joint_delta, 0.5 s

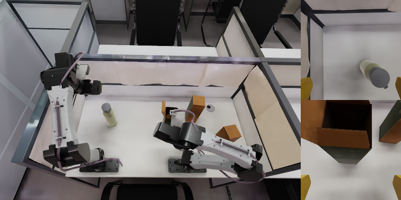R joints 70 47 53 -81 39 65, 142 -143 206, 66 -3 -75, -1 -100 3, 94. L joints 12 77 98 -83 8 10, 278 267 317, 48 -3 -88, -1 -100 3, 94. Camera -172 -13 931, 54 -2 -84, 0 -100 3

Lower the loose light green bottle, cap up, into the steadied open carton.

R536517478518551570500
